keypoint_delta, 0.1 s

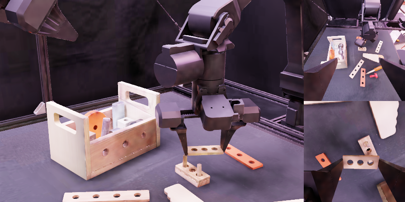R 102 332 651, 1 100 1, -99 1 -12, 64. L -138 86 531, 60 62 51, 64 1 -77, 86. Camera 389, 0 34 94, 100 0 0

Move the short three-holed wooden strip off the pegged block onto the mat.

R512503507490500494511499504 L500500500500500500500500500
